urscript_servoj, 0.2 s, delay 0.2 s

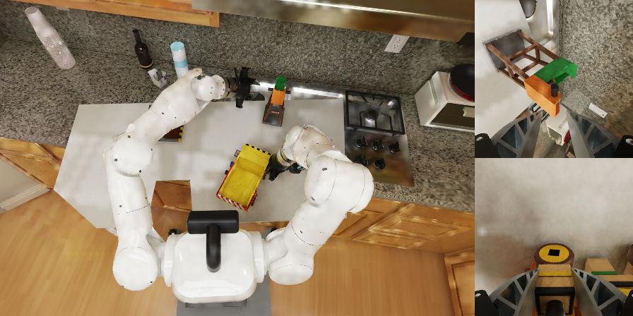R joints -107 76 82 -116 -76 -4 -42, 373 -202 90, 12 25 -96, -90 44 0, 31. L joints -36 -82 39 -60 113 7 31, 626 -159 293, 47 -71 -52, 62 -15 77, 25. Camera -117 -39 1085, 48 -3 -88, -3 -100 2
servoj([-1.8680, 1.3308, 1.4265, -2.0215, -1.3305, -0.0619, -0.7318]) # right
rq_move(163) # right
servoj([-0.6256, -1.4241, 0.6807, -1.0448, 1.9722, 0.1250, 0.5485]) # left
rq_move(180) # left

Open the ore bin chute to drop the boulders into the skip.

servoj([-2.0235, 1.3047, 1.4444, -1.7812, -1.3676, -0.0369, -0.8280]) # right
rq_move(255) # right
rq_move(177) # left
